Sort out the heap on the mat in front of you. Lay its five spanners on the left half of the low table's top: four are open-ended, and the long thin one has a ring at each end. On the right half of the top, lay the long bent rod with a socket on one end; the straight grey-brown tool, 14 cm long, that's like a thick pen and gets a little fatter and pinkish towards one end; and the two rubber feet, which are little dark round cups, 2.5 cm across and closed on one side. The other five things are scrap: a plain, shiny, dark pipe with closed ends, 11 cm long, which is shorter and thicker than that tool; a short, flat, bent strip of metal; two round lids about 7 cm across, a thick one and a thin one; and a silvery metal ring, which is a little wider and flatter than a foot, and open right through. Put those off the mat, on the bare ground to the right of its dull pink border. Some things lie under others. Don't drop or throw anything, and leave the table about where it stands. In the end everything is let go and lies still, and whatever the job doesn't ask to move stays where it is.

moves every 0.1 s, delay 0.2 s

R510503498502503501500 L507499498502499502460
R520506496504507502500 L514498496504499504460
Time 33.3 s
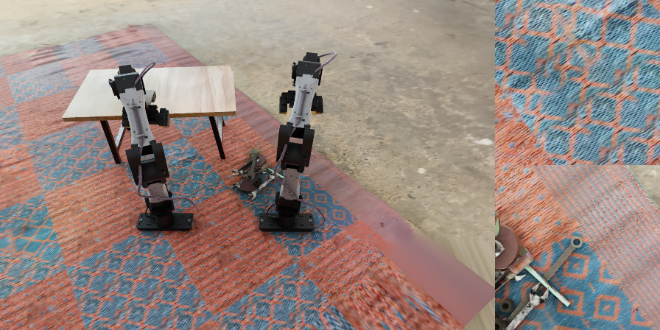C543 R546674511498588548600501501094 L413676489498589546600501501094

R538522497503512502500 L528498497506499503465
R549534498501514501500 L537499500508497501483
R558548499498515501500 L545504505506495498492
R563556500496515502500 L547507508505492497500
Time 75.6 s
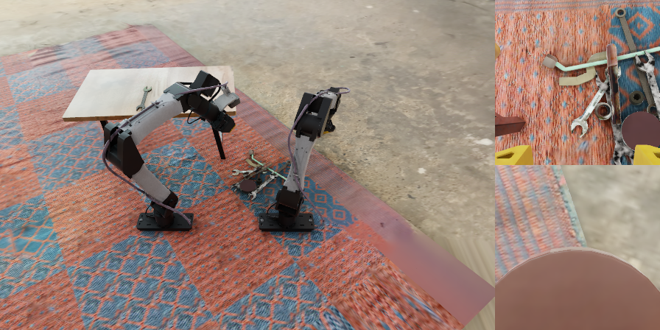C543 R575730551485591538596504528077 L485683499552572546559508420044

R564506529504502497490 L513559493491494507500
R555519526503502497490 L510544490491498505500
R537527520503501497490 L505527494493499503500
R526529517503501497490 L503518498496498502500
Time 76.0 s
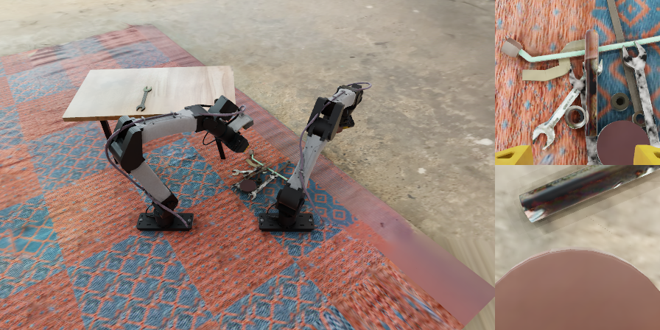C543 R600733562490591540597500524077 L494703495548577543562505422044

R510530506500500499507 L501515500497498502500
R500531498497500501500 L501515500497498502500
R496525496497500502500 L501514500497499503500
R494522497497499502500 L501513501497499502500
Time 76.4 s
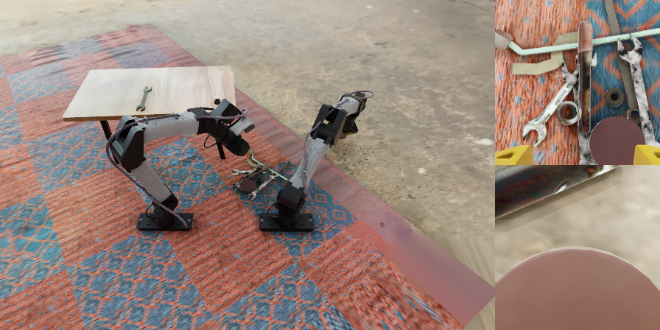C543 R604745565492592539597499524077 L495705495548577542562504422044

R494513501 L501513501497499502500
R493507503500498501500 L501513501497499502500
R493504503 L501513501497499502500
R493503502 L501513501497499502500
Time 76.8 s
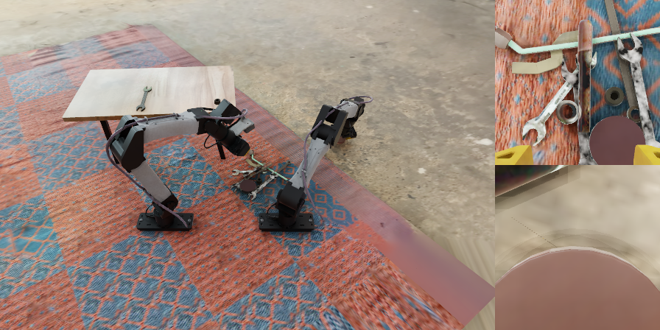C543 R604750564491592537597500524077 L495705495548577542563504422044

R496503501 L501512500497499502500
R497501501 L500507500
R497501501 L500503500
R497501501
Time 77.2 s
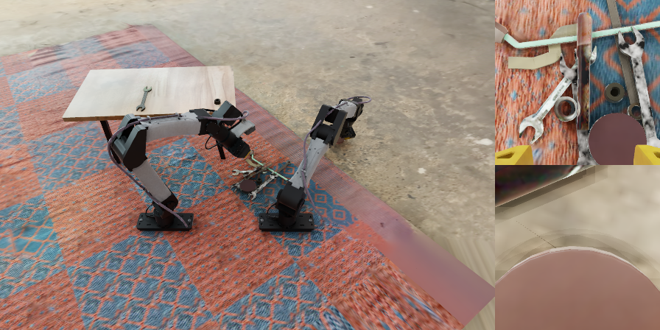C543 R603750564491592537597500525077 L495708495546579540563503422044

R498501501
R497501501
R497501501
R497501501
R497501501
R497501501
R497501501
R498501501
R498501501
R498501501
R498501501
R498501501
R498501501
R498501501
R498501501
R498501501
hold
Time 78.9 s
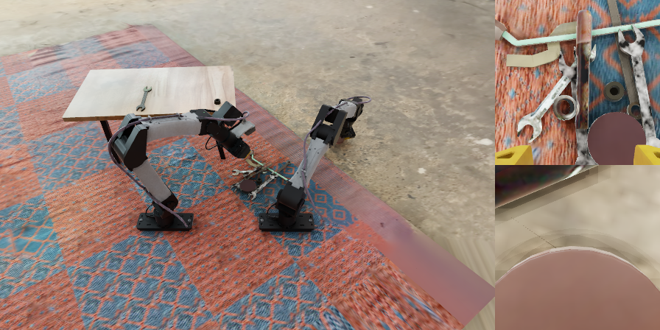C543 R603750565490592537597500525077 L495708495546579540563503422044

hold
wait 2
L506508506
L512517512
L522535522
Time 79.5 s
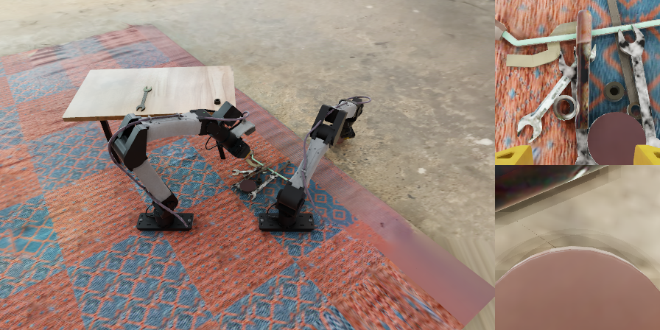C543 R602750565490592538597500525077 L496708495547578541563503422044

L528547529
L535545537501499501500
L539535540503500499500
L525539526501500500500
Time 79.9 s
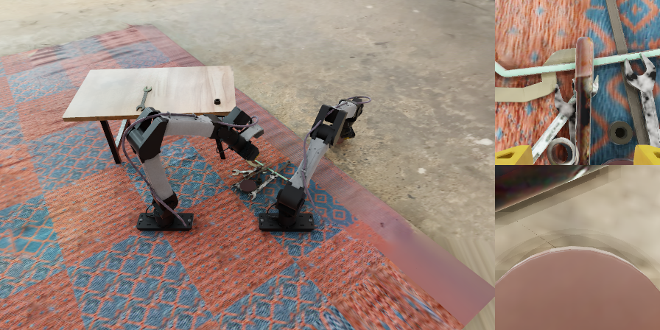C543 R602750565490592538597500525077 L506722505547578541563502423044

L509543514500500502500
L501539506499500503500
L498536503498501504500
L499525504
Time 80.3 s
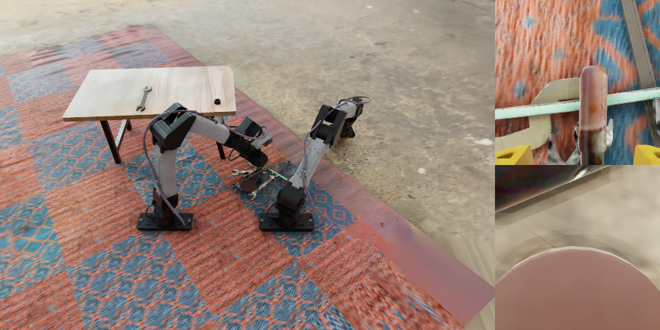C543 R602750565490592538597500525077 L513737510547578541564502423044

L500517505
L500513504
L499512503
L502509497501502501500
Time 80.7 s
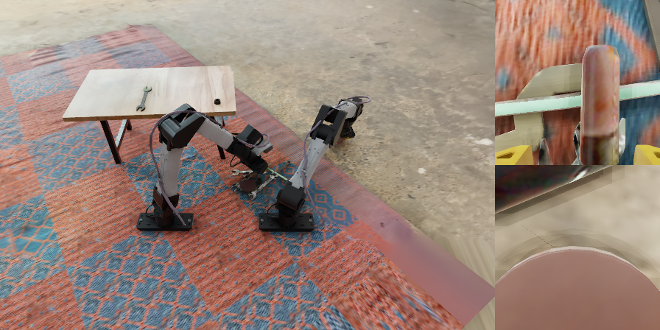C543 R602750565490592538597500525077 L513744511546579540563502423044

L505505493501503501500
L504503493501503502500
L503502496500502502500
L502502497
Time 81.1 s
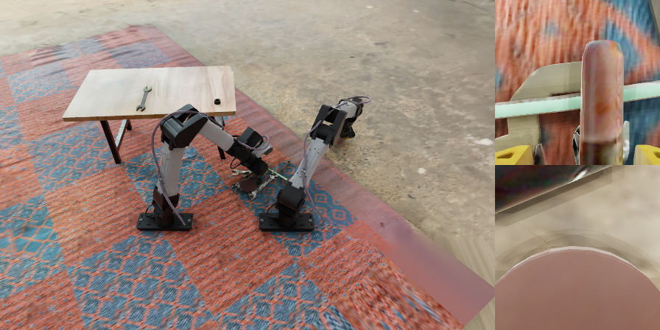C543 R602750565490592538597500525077 L514746511546579540563502422044

L501502499
hold
hold
L501501499501501501460
L501501499501501501460
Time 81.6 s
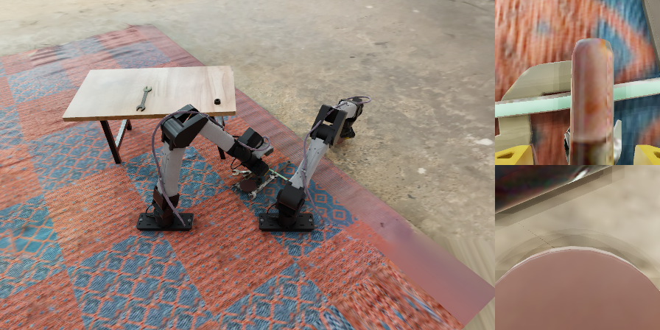C543 R602750565490592538597500525077 L514746510546579539563502422044

L501500499501501501479
L500500500501501501484
L500500500501501501484
L500500500501501501484
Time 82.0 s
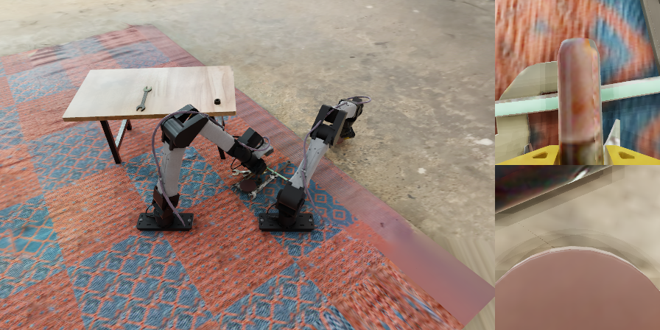C543 R602750565490592538597500526077 L514746510546579539563502422018

hold
hold
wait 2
R500500500500501500515 L508475505503500498490
R500500500500500500515 L516450511505500494490
